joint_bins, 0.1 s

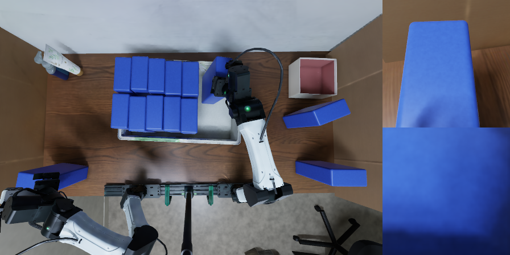R joints 12 112 107 -44 0 16, 518 -142 239, 63 14 -76, -1 -98 -19, 68. L joints 63 58 55 -31 -15 -8, 100 560 278, 11 83 -54, 99 -15 -3, 93. Camera 289 -12 867, 6 0 -100, -1 -100 0

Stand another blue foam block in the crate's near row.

128 128 128 128 128 128 151 130 129 128 130 129 128 255
